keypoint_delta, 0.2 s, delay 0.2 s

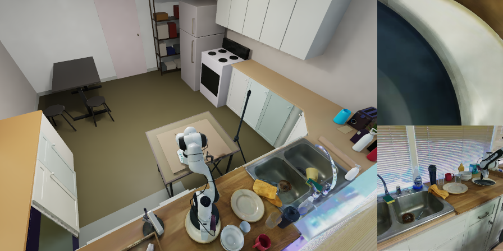R 101 1413 378, -2 96 -28, -5 -28 -96, 4. Camera 1436, 0 69 72, 100 0 0

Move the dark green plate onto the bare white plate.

R507458524499509523493485458
